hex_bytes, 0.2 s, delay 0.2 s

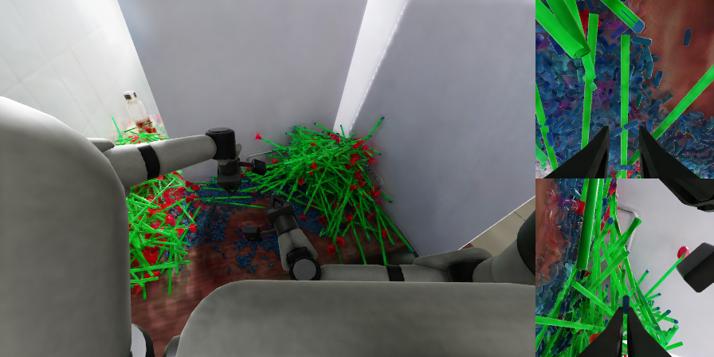R 23 496 401, -25 14 96, -28 -96 7, 3. L -112 524 461, -1 100 -1, 11 -1 -99, 21. Base. Camera 594, 0 72 70, 100 0 0

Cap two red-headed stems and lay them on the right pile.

800800800800800800FFF80180884A7FE7FB7F5C23800800800
